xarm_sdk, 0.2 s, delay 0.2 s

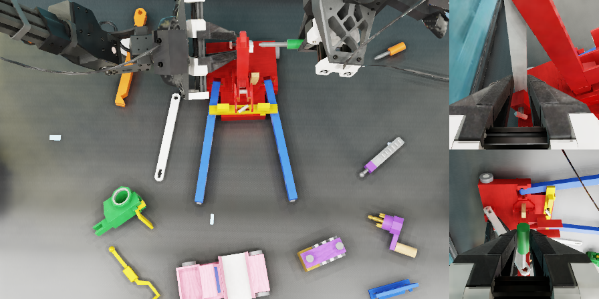R 178 -102 161, -2 26 -97, -100 -5 0, 10. L 220 -16 67, 19 -96 -23, -87 -5 -50, 12. Camera -149 -10 780, 27 2 -96, 3 -100 -1
right.set_servo_cartesian([178.3, -102.2, 160.7, 179.8, 15.0, -87.0])
right.set_gripper_position(155)
left.set_servo_cartesian([220.2, -15.9, 67.2, -114.6, -56.9, -147.8])
left.set_gripper_position(184)

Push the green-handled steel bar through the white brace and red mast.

right.set_servo_cartesian([177.1, -97.9, 159.0, 179.8, 14.7, -86.8])
right.set_gripper_position(0)
left.set_servo_cartesian([220.2, -16.1, 67.1, -114.5, -57.0, -147.9])
left.set_gripper_position(0)
